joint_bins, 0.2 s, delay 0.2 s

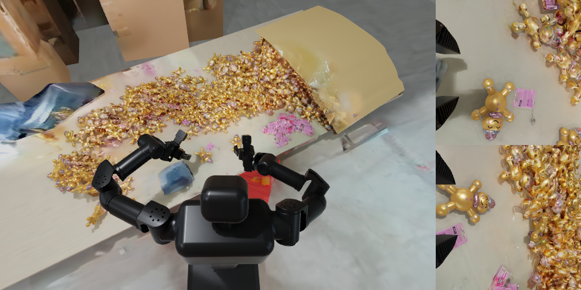R joints -45 -45 64 -112 -91 23 -61, 534 -126 88, 76 6 -65, 7 -100 -1, 64. L joints -76 63 -80 -108 94 58 17, 485 215 96, 38 -28 -88, -59 -80 0, 55. Camera -180 15 1346, 50 1 -87, -1 -100 -1

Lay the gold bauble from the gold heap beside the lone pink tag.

131 123 128 122 131 125 130 172 128 128 128 128 128 128 128 150
